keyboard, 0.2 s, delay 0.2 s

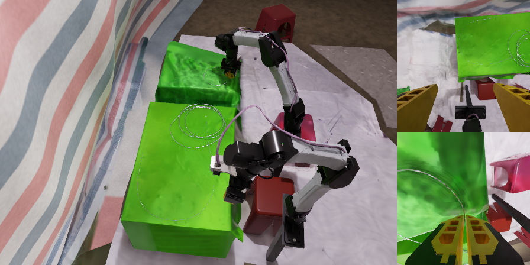R 169 1156 1255, 3 100 -5, 95 -5 -32, 3. L 94 890 478, -44 89 9, 15 -3 99, 94. Camera 1192, 0 80 61, 100 0 0

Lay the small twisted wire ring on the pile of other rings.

R> a7 f2 s28 q2 x3
